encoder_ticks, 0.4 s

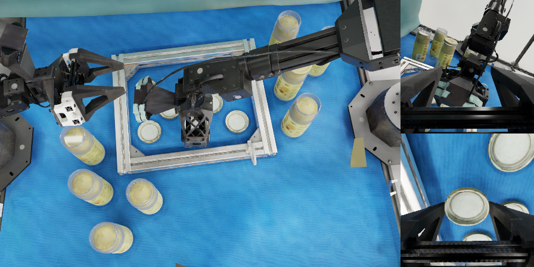R joints -3 28 2 1 58 0, 23 -10 38, -1 3 -100, 100 -6 -1, 55. L joints 7 -27 70 0 -45 -23, 40 124 245, 13 -99 3, -91 -11 39, 62. Camera -255 -12 784, 32 -1 -95, -6 -100 -1
2012,2367,2071,2057,2710,2051,55,2128,1744,2845,2048,1532,1786,62

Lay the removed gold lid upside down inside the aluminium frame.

2012,2392,2052,2052,2721,2052,41,2146,1756,2850,2059,1525,1926,63
